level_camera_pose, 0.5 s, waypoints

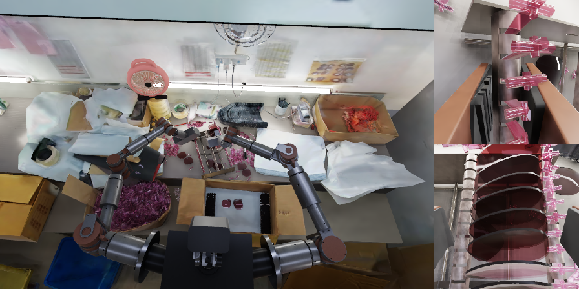R 19 1180 754, -18 76 62, 96 0 27, 72. L -120 1223 776, 36 85 38, 85 -47 24, 17. Camera 1430, 2 86 51, 100 -2 0
R505795439482576562596500527072 L470806444536585538585453524017

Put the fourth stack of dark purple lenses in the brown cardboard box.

R505799440483577562596500527072 L470806444536586537585454525014
